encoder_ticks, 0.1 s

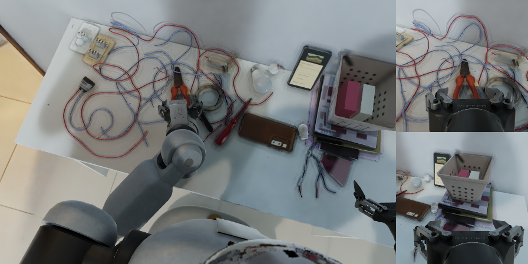R joints -119 73 71 136 19 -33 -39, 306 -336 153, 79 22 -57, 28 -96 1, 102. L joints 82 -74 -8 -126 -56 39 -75, 418 209 64, 66 25 -71, 36 -93 1, 80. Camera 75 59 971, 27 8 -96, 27 -96 0
688,2879,2859,3593,2263,1677,1609,102,2976,1207,1953,612,1412,2492,1198,80

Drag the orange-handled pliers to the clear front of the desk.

688,2879,2859,3593,2263,1677,1609,102,2942,1239,1955,672,1392,2453,1223,68
